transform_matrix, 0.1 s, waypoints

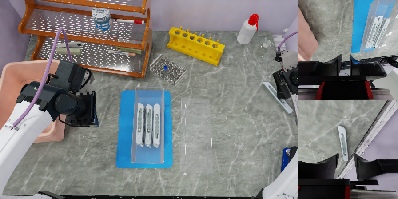R 419 -484 48, 29 10 -95, 44 -90 4, 53. L 255 200 150, 26 -16 -95, 0 -99 17, 27. Camera 14 -5 845, 42 3 -91, 2 -100 -3
right matrix: 0.851 0.439 0.289 0.419 0.430 -0.898 0.096 -0.484 0.302 0.043 -0.952 0.048; gripper: 0.053
left matrix: 0.966 0.000 0.258 0.255 0.043 -0.986 -0.164 0.200 0.254 0.170 -0.952 0.150; gripper: 0.027

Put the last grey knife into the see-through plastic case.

right matrix: 0.826 0.481 0.295 0.422 0.456 -0.877 0.152 -0.475 0.332 0.010 -0.943 0.042
left matrix: 0.966 0.009 0.259 0.255 0.051 -0.987 -0.153 0.201 0.255 0.161 -0.954 0.150
